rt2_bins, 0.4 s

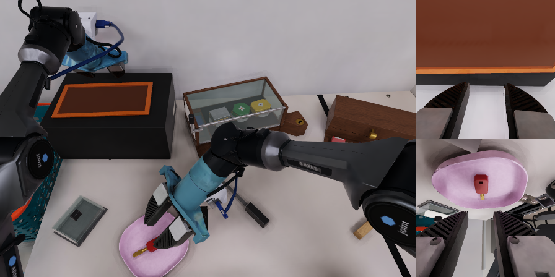R 188 107 219, -29 64 -72, -90 -43 -2, 35. L 583 251 311, 55 1 -83, 1 100 1, 48. Camera -15 15 752, 63 -4 -77, -6 -100 0

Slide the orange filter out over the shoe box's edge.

0 128 128 128 128 128 128 159 128 128 113 128 129 128 127
